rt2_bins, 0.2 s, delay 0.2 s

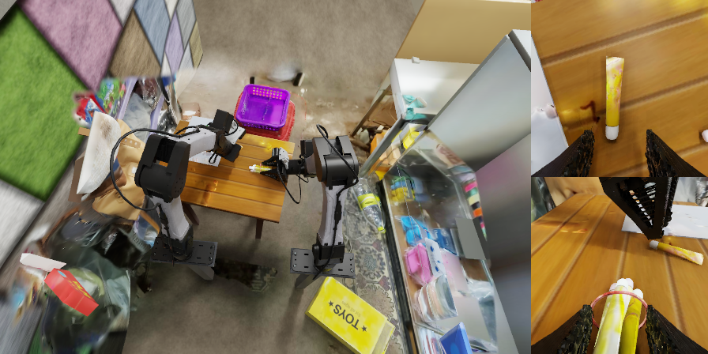R 334 -10 14, 1 97 -25, 100 -1 -1, 41. L 381 116 30, 35 -19 -92, -44 -90 2, 40. Camera -189 -34 949, 46 1 -89, 8 -100 2

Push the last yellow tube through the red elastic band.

0 128 128 128 128 128 128 163 128 128 128 128 128 128 145
